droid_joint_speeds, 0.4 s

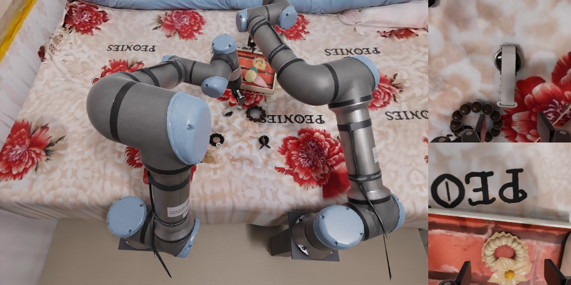R joints -70 -148 -39 -85 91 23, 834 -140 67, -4 0 -100, -6 -100 0, 79. L joints -104 -109 -106 -47 78 -130, 530 -23 92, 8 -22 -97, 91 42 -2, 58. Camera -124 43 932, 46 2 -89, 5 -100 0

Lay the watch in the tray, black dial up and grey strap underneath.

[0.00, 0.00, 0.00, 0.00, 0.00, 0.00, 0.10, -0.03, -0.17, -0.03, 0.22, 0.01, -0.01, 0.34]
